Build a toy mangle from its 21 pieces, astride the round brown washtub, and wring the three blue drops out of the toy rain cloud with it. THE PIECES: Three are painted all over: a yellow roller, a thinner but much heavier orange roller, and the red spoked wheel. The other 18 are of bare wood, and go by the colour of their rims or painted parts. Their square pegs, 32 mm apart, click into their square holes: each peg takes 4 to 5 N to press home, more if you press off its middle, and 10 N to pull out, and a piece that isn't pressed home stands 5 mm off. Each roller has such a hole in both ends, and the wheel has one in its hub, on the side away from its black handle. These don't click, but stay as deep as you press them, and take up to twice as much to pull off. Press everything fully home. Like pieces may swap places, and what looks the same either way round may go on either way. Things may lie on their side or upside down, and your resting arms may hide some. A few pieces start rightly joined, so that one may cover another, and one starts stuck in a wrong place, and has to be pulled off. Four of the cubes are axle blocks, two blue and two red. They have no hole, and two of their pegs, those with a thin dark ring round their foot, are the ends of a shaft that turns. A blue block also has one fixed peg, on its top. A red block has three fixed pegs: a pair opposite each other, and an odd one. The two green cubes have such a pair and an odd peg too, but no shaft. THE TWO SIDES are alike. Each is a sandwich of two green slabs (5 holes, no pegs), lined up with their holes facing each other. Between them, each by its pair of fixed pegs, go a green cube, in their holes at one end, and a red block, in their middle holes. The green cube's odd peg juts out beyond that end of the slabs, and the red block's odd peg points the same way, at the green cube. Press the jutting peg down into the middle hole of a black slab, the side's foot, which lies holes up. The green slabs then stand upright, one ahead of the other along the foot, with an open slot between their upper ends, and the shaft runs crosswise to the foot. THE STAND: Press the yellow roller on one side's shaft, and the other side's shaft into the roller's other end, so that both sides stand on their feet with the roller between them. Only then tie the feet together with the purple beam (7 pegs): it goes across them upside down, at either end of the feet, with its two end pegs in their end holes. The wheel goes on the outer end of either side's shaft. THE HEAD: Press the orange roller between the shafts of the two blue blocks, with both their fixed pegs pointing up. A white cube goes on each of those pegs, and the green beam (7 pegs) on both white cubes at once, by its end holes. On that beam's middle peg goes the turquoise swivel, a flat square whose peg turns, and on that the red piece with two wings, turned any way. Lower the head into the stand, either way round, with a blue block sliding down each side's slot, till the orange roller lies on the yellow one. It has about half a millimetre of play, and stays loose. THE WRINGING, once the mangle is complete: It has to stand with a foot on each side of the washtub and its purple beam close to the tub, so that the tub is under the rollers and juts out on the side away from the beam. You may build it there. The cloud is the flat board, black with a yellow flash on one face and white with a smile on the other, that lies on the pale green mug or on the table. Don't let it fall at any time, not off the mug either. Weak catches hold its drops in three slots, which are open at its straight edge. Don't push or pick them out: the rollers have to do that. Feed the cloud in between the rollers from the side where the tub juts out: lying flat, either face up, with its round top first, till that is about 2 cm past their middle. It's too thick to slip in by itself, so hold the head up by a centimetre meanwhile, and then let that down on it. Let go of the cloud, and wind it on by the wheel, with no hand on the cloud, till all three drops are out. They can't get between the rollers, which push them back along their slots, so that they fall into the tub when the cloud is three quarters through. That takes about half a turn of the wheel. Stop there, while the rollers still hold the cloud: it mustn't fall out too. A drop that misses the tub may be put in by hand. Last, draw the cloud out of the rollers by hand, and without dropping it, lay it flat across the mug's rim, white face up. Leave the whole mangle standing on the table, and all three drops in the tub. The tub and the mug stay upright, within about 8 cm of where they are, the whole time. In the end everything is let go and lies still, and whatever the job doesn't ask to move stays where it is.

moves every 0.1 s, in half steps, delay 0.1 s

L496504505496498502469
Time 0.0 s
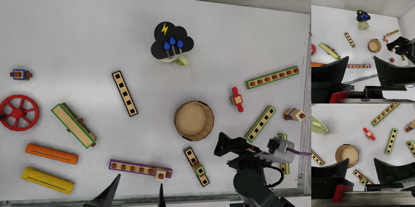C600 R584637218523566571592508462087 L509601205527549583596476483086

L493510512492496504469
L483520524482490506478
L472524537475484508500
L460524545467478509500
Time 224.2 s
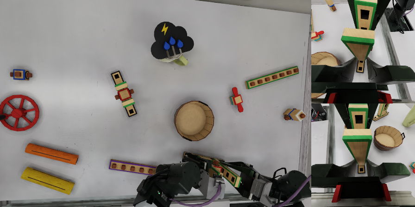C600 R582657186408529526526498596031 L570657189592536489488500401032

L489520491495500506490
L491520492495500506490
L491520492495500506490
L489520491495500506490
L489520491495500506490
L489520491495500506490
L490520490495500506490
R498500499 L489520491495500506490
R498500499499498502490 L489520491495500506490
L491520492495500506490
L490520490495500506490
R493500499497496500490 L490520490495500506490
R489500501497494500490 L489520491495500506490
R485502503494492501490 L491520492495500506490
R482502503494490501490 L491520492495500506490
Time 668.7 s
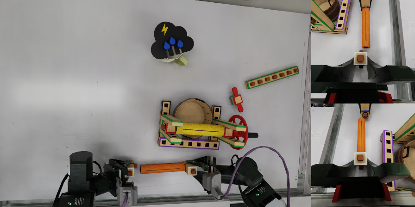C600 R557669183410543497497501600031 L508668186587549504501506400031

L507500475487500494490
L506500477488500493490
L506500477488500493490
L506500479489500494490
L508500478489500494490
L508500478489500494490
L506500479489500494490
L508500478489500494490
L508500478489500494490
L508500478489500494490
L506500477489500494490
L506500477489500494490
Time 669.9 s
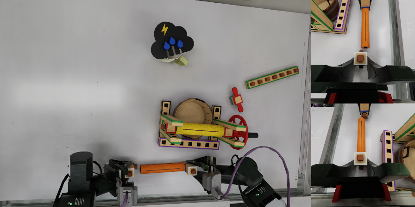C600 R557669183410543497497501600031 L508668186587549504502504400031

L505500481489500494490
L505500484491500495490
L505500484491500495490
L504500483491500495490
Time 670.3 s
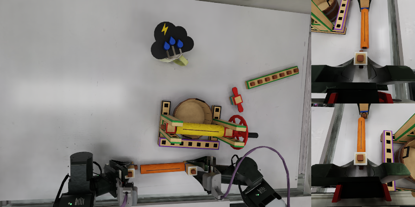C600 R557669183410543497497501600031 L508668185588548503502504400031

L504500483491500495490
L504500483493500496490
L504502483493500496490
L504502483493500496490
L503502484493500496490
L504500485493500496490
L504500485493500496490
L504500485493500496490
L504500485493500496490
L504500485493500496490
L504500485493500496490
L503500487493500496490
L503500487493500496490
L503502487491500498490
L503502487491500498490
L503502487494500498490
L502502488494500498490
L503502487491500498490
L502502488494500498490
L502502488494500498490
L502502488494500498490
L505502484491502498490
L509504479491504498490
L512506476488506498490
L512508476488506498490
L508508481488504498490
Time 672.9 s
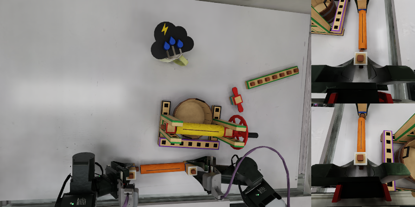C600 R557669183410543497497501600031 L509668184588548500499502400031

L504506485491502498490
L502504488491500498490
L502502488493500499490
L502502488493500499490
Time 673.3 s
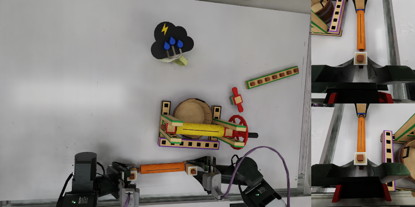C600 R557669183410543497497501600031 L510668183588547498498501400031

L500502490493500499490
L500502490493500499490
L502502491494500498490
L502502491
L502502491
L501504493
L501504493
L502504491
L502504491
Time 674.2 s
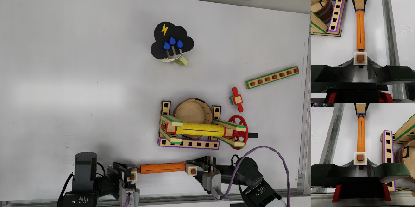C600 R557669183410543497497501600031 L510668182588547498498500400031

L502502491
L501502493
L501502493
L503502497
L504502501
L507500504496502499490
L506500508
L508496512498504499490
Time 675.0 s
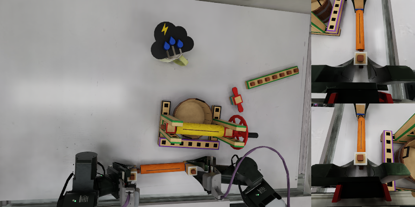C600 R557669183410543497497501600031 L510669182588547497497498400031

L509496518
L509496518500504500490
L510498516500506500490
L513498513500506500490
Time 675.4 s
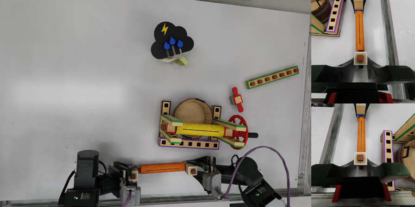C600 R557669183410543497497501600031 L511669182588547495496496400031

L515498513500508500490
L514498511503506500490
L511498512503506500490
L510498510
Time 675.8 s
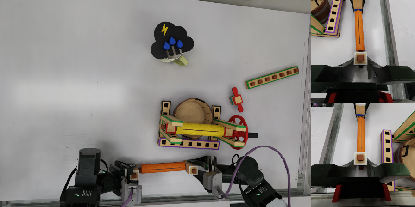C600 R557669184410543498498501600031 L512669182588547493495495400031

L510498510504504498490
L510498510504504498490
L510498510504504498490
L510498510504504498490
L510498510504504498490
L510498510504504498490
L510498510504504498490
L510498510504504498490
L510498510504504498490
L510498510504504498490
L510498510504504498490
L510498510504504498490
L504498508504502498490
L501496506504500498490
L496496502506496499490
L493494499503496500490
L494494501506494502490
L496494505505492504490
L493496505505488504490
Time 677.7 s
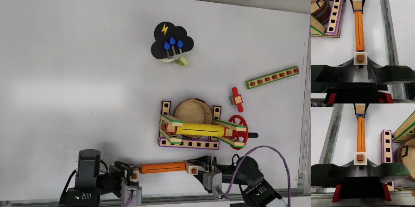C600 R557669184410543498498501600031 L512668182588548495495497400031

L492496509505486504490
L492498509505490504490
L494500511502492504490
L494502511502494504490
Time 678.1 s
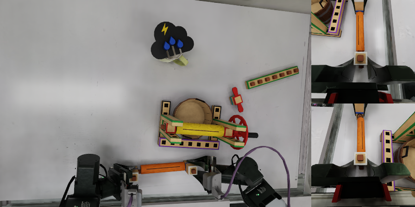C600 R557669184410543498498500600031 L511667182588548499499499400031

L492504509
L492504509
L494504508
L494504508
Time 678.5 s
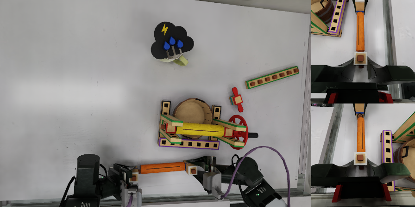C600 R557669184410543498498500600031 L511667182588548499500498400031

L492504509
L492506509
L492506509
L492506509
L492506509
L492506509
L494506508
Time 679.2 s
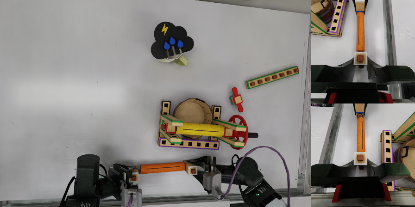C600 R557669184410543498498500600031 L511667182588548500501498400031

L493506505
L494506501
L494506501
L496506499
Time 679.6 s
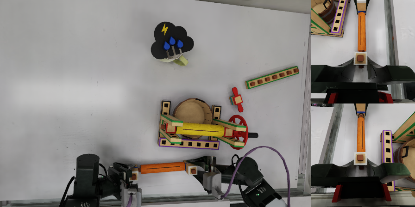C600 R557669184410543498498500600031 L511667183588548501501500400031

L496506499
L494506498
L494506498
L494506498
L494506498
L494506498
L494506498
L494506498
L495506496
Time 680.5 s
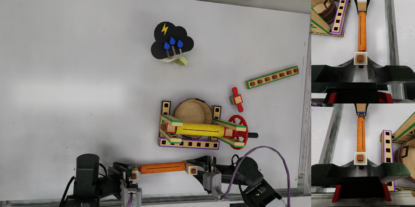C600 R557669184410543498498500600031 L511667183587549501501500400031

L495504496
L498502496
L498502496
L499502494
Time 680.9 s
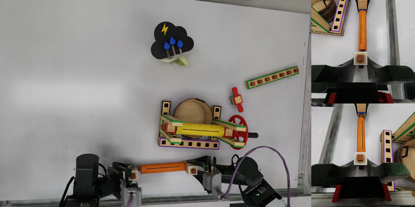C600 R557669184410543498498500600031 L510667184587550502502500400031

L499502494
L501500496
L501500496
hold
L501500496
hold
L501500496
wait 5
L503502497497504500490
L507504495497504500490
L507506495496506499490
L506504499
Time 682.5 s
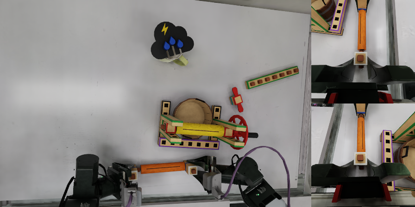C600 R557669184410543498498500600031 L510668183587550501502499400031

L503504500
L505500504
L503498505
L503498505
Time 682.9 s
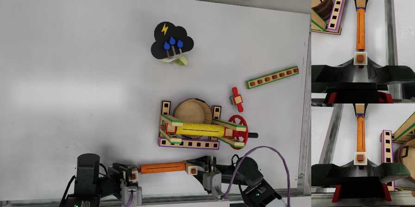C600 R557669184410543498498500600031 L511668182587550500502496400031

L503498505
L503498505
L503498505
L503498505
L503498505
L503498505
L502496507
L502496507
L502496507
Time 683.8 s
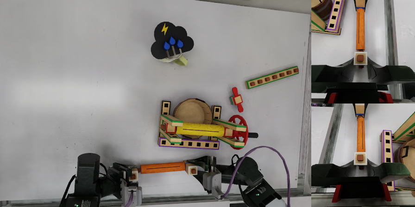C600 R557669184410543498498500600031 L511669182587550499501497400031

L503496505
L503496505
L504494508
L501494511
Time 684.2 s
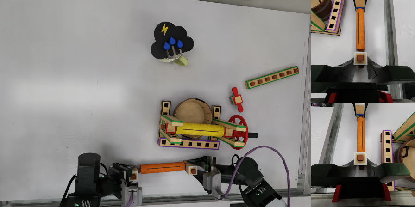C600 R557669184410543498498500600031 L511669182587550499500497400031

L501494511
L501494511
L501494508
L501494508
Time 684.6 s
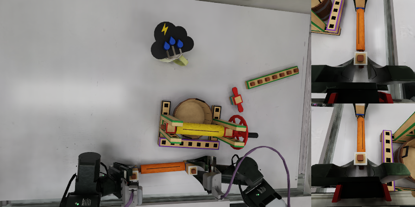C600 R557669184410543498498500600031 L511669182587550498500496400031

L501494508
L501494508
L501494508
L501494508
L501494508
L501494508
L501494508
L502494507
L502496507
L502496507
L501496508
L501496506
L501496506
L501494506
L502494507
R497500495500498500490 L500498503
R494500492 L500500500500500500490
R495500493
R495500493
R495500493
R495500493
R495500493
R497500495
hold
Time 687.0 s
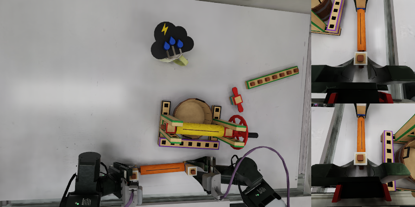C600 R557669183410543497497501600031 L511669182587550498500496400031

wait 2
R497496500502498501490 L506496499500502497490
R494492501503498503490 L512492502499504494490
R490486500503496505490 L519486502500506490490
R484482500506494508490 L523480503503508487490
R479472501508490512490 L533472501504510480490
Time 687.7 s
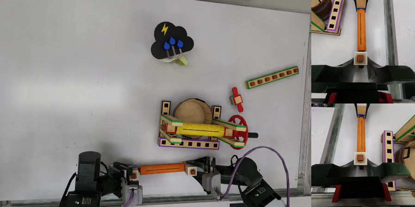C600 R557669183410543497497501600031 L511669182587550497500495400031

R472464500510488516490 L542462503506514474490
R464454499515484520490 L552450503508516465490
R458444497517480524490 L561438504511520458490
R453436498518478528490 L570430503514522452490
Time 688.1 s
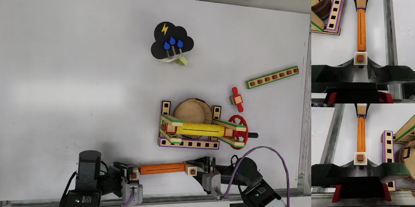C600 R557669183410543497497501600031 L511669183586550496500494400031

R448428497522474531490 L577420504516524446490
R448428497522474531490 L573422506515522447490
R448428497522474531490 L571422504513522446490
R460444501518480525490 L557438506511516458490
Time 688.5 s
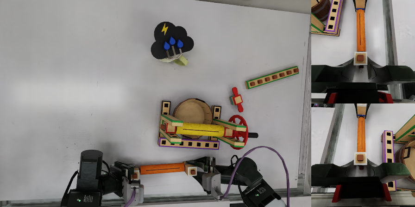C600 R557669183410543497497501600031 L512669182586551495498494400031

R469456503515486520490 L549452507511514465490
R476464504513488516490 L541462507510512472490
R478468505511490515490 L538466508510510475490
R483474504510492510490 L532474505509510479490
R486480504508494509490 L527480504508508484490
R491484505506496508490 L525484505509508486490
R493488505505498504490 L520488504506506489490
R496492505 L517492504506506492490
R499496504502500501490 L513498503505504497490
R502500504501502498490 L509502502504504498490
R502500504 L509502502504504498490
R502500504 L509502502504504498490
R502500504 L509502502504504498490
R502500504 L509502502504504498490
R502500504 L509502502504504498490
R502500504 L509502502504504498490
R502500504 L509502502504504498490
R502500504 L509502502504504498490
R502500504 L509502502504504498490
R502500504 L509502502504504498490
L509502502504504498490
R502500504 L509502502504504498490
L509502502504504498490
R494494501503498503490 L512494502505502491490
R487486497505494507490 L513488500506500487490
R478476498507490511490 L518480500509500476490
R471464497510486516490 L527472499511500468490
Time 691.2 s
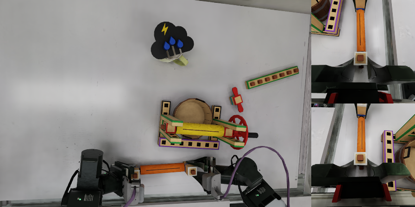C600 R557669183410543497497501600031 L512669182586551495498493400031

R463452498515482520490 L535460498514502457490
R456440497518478525490 L545448496516504449490
R447428495522474531490 L553434495516510446490
R440418495525470536490 L562422494514516442490
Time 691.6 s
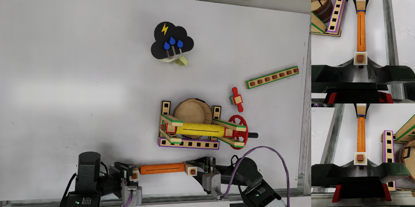C600 R557669183410543497497501600031 L512669182588547499500497400031

R438412493526468537490 L565418494513520440490
R435408494528468538490 L568412493514522439490
R437410492528468538490 L568412493514522439490
R437410492528468538490 L566414492515524440490
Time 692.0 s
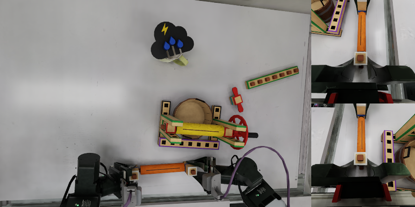C600 R557669183410544497497501600031 L512669182589546500502497400031

R448428497522474531490 L553434495514518452490
R459444500518480525490 L544450497513514462490
R467454502515486520490 L537462499511512468490
R473464501510488516490 L533470498512510473490
R477470502510490513490 L527476499509508476490
R482476500507492511490 L524482499508506481490
R486482501506494508490 L521486499508506484490
R486484501506494508490 L521488499507506485490
R489488501503496505490 L517492498507506488490
R494494501502498504490 L514496499506504489490
R497498500502498501490 L511500499506504492490
R498500499500500500490 L510502498505502494490
L510502498505502494490
L510502498505502494490
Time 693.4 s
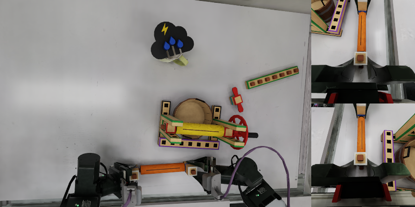C600 R557669183410544497497501600031 L512669182589546501503497400031

L510502498505502494490
L510500498505502494490
L510502498505502494490
L510502498505502494490
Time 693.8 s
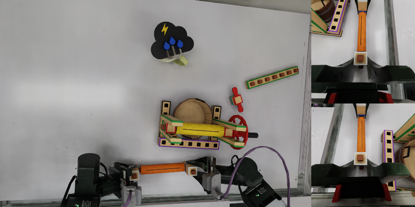C600 R557669183410544497498501600031 L512669182589546501503497400031

L510502498504502495490
L510500498504502495490
L510500498504504495490
L510502498504504495490
L510502498504504495490
L510500498502502494490
L510500498504502495490
L504500498503500497490
R500500500 L497500500500498500490
hold
hold
hold
hold
R502500501
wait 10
